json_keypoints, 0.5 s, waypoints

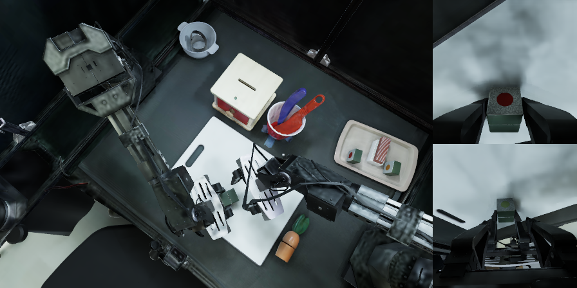R -81 -42 78, -32 17 -93, -50 -87 1, 58. L -112 -19 28, 34 -18 -92, 49 87 1, 36. Camera -126 -11 703, 18 15 -97, 59 -80 -2
{"right": {"points": [-42.0, -62.5, 190.3, -61.1, -8.2, 78.0, -100.0, -75.9, 79.0]}, "left": {"points": [-153.3, 2.8, 138.9, -98.7, 5.6, 28.5, -126.2, -43.1, 27.8]}}

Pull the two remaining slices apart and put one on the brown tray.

{"right": {"points": [-47.9, -56.5, 185.4, -67.8, -0.5, 74.2, -105.4, -68.7, 73.8]}, "left": {"points": [-153.3, 2.1, 140.9, -107.8, -11.0, 30.2, -117.7, -28.4, 30.0]}}
